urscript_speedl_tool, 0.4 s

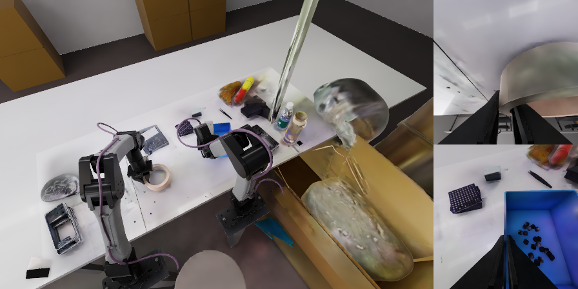R -48 805 589, -8 67 74, 99 0 11, 5. L -323 840 378, 9 95 -29, 95 0 30, 16. Camera 873, 0 82 57, 100 0 0

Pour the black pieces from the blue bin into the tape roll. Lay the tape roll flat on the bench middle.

speedl(in_tool([0.000, 0.000, 0.000, 0.00, 0.00, 0.00]), a=5) # right
rq_move(255) # right
speedl(in_tool([0.000, 0.000, 0.003, 0.00, 0.00, 0.00]), a=5) # left
rq_move(255) # left
